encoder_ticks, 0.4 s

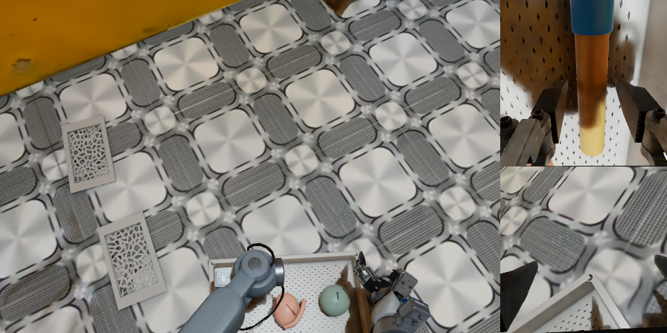R joints -64 29 -40 112 72 35 48, 320 -259 154, 77 -6 -64, -30 -91 -28, 100. L joints 73 -87 0 -90 -96 -40 -72, 255 44 21, 7 1 -100, 98 17 7, 41. Camera 109 38 1167, 39 4 -92, 11 -99 0
1314,2381,1589,3327,2865,2447,2598,100,2878,1058,2049,1019,958,1588,1233,41

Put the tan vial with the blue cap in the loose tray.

1314,2381,1589,3327,2865,2447,2598,101,2883,1081,2073,914,1024,1557,1114,42
